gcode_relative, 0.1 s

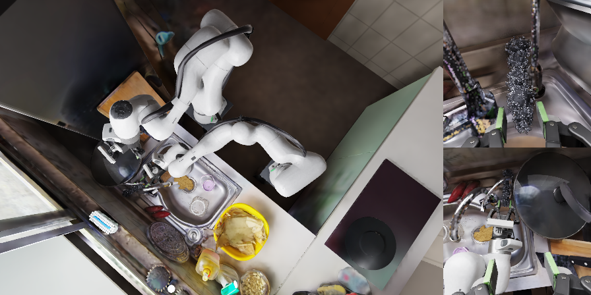R 415 -337 381, 35 0 -94, 0 -100 0, 65. L 559 -292 20, 92 -17 -36, -18 -98 -1, 44. Camera 263 57 1418, -12 -10 -99, -65 76 0

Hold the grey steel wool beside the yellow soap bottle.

T1 G91 G1 X0.0 Y0.0 Z0.0 A0.0 B0.0 C0.0 S65.5
T2 G91 G1 X1.5 Y0.1 Z-0.4 A0.0 B0.0 C0.0 S44.0
